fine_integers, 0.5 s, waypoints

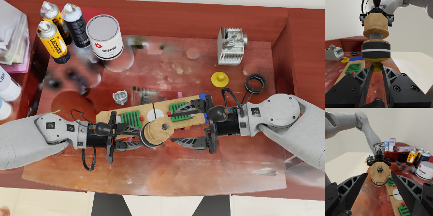R 345 -27 250, -6 95 -31, 100 6 0, 66. L 341 51 147, 5 -98 -21, -100 -6 1, 22. Camera 103 -12 972, 38 2 -93, 6 -100 0
34498,-2652,24971,-13818,-14696,-10017,6631,34121,5106,14688,14129,-13248,11306,2190

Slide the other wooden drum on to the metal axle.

34661,-3776,27513,-13823,-14609,-10175,8220,34122,5106,14689,14138,-13237,11320,0
